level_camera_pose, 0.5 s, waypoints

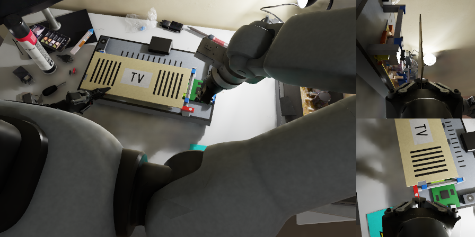R 51 691 358, -31 94 14, 41 0 91, 1. L -215 720 410, 88 -1 47, -1 -100 -1, 3. Camera 865, 0 92 40, 100 0 0
R513673339469594514541500591001 L446680352588499547499400499003

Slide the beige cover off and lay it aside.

R511671347476597501487496599006 L429678332588501548500400500000
